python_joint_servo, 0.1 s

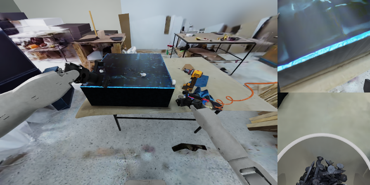R joints -13 -33 13 86 -32 -38 2, 716 -341 -198, 80 14 -58, 18 -98 1, 70. L joints 57 72 -52 -115 98 52 -22, 620 281 110, 65 -30 -70, -42 -91 -1, 89. Torso joints -52. Base. Head 0 43. Camera 157 62 449, 72 0 -69, -1 -100 -1
right.servo_j([-0.223, -0.569, 0.229, 1.498, -0.565, -0.656, 0.035])
right.gripper.move(0.070)
left.servo_j([0.990, 1.264, -0.907, -2.004, 1.718, 0.912, -0.383])
left.gripper.move(0.089)
torso.move(-0.052)
base.move(0.000, 0.000, 0.000)
head.move(0.000, 0.756)

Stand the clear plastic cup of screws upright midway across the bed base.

right.servo_j([-0.223, -0.569, 0.224, 1.498, -0.566, -0.656, 0.038])
right.gripper.move(0.064)
